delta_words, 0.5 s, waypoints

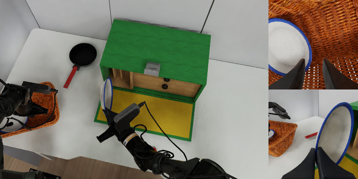R -100 811 291, -62 18 76, 78 5 62, 3. L -422 895 316, -24 97 5, 96 25 -9, 26. Camera 990, 0 91 42, 100 0 0

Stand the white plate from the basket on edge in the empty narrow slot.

R left 9 down 31 away 11 tipnear 1 cw 2 tipleft 3 close 3 L left 4 down 3 near 3 tipnear 1 tipleft 1 open 1
